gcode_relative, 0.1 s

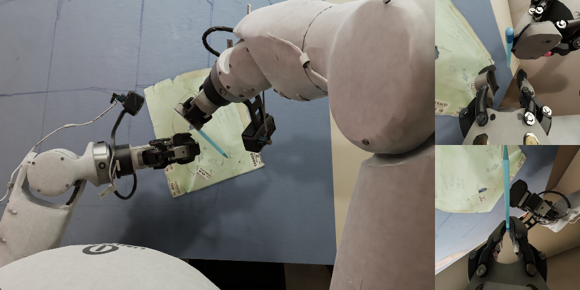R 362 7 150, -16 63 -76, -79 38 49, 6. L 309 5 121, 25 -92 -32, -25 -38 89, 41. Camera 149 -197 861, 22 20 -96, 4 -98 -19

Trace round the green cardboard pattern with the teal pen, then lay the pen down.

T1 G91 G1 X0.0 Y0.0 Z0.0 A0.0 B0.0 C0.0 S0.0
T2 G91 G1 X0.9 Y-5.2 Z-0.7 A-0.4 B0.0 C-0.4 S39.3
